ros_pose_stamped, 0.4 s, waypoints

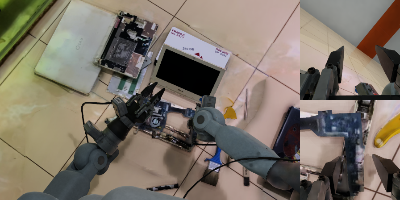R 412 -100 37, 14 1 -99, 6 -100 0, 48. L 428 68 368, 85 -51 16, -48 -60 64, 46. Camera 97 15 1467, 25 6 -97, 23 -97 0
right_pose: {position: {x: 0.4122, y: -0.0997, z: 0.0366}, orientation: {x: -0.997, y: -0.027, z: -0.071, w: 0.004}}
right_gripper: {position: 0.0484}
left_pose: {position: {x: 0.4277, y: 0.0679, z: 0.3680}, orientation: {x: 0.645, y: 0.052, z: 0.619, w: 0.445}}
left_gripper: {position: 0.0457}

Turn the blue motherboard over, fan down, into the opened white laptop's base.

right_pose: {position: {x: 0.4103, y: -0.1020, z: 0.0234}, orientation: {x: -0.997, y: -0.027, z: -0.069, w: 0.002}}
right_gripper: {position: 0.0450}
left_pose: {position: {x: 0.4275, y: 0.0677, z: 0.3682}, orientation: {x: 0.646, y: 0.052, z: 0.619, w: 0.444}}
left_gripper: {position: 0.0448}
